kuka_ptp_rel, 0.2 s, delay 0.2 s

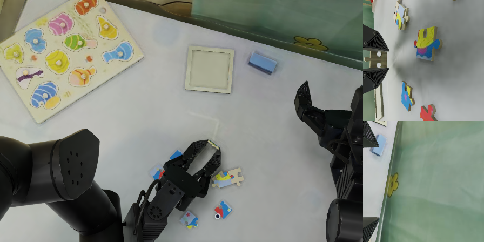R joints 11 -8 3 -100 -4 28 6, 477 -220 157, 80 12 -59, 16 -99 0, 103. L joints -44 3 -157 -62 -80 55 -47, 304 -18 30, 74 -34 -58, 41 91 -2, 27. Camera 168 13 1033, 18 4 -98, 24 -97 0

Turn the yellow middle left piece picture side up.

L: PTP_REL {A1 0.43, A2 -0.09, A3 0.00, A4 1.08, A5 -0.01, A6 -0.33, A7 0.31}
L: GRIP(45.0)
